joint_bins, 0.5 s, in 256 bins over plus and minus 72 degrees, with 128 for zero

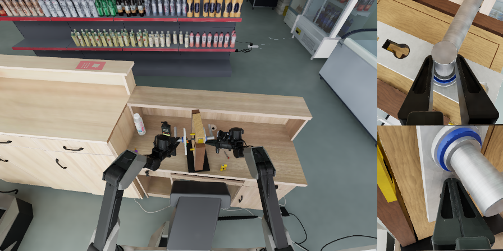R joints 11 144 -95 -29 63 -29, 514 -86 199, 23 96 -17, 97 -22 5, 0. L joints -27 126 -69 -38 1 -100, 499 74 236, 80 -43 -41, 47 4 88, 20. Camera -59 5 1013, 65 1 -76, 1 -100 0

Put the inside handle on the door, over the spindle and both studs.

128 128 128 128 128 128 0 125 130 125 129 134 128 0
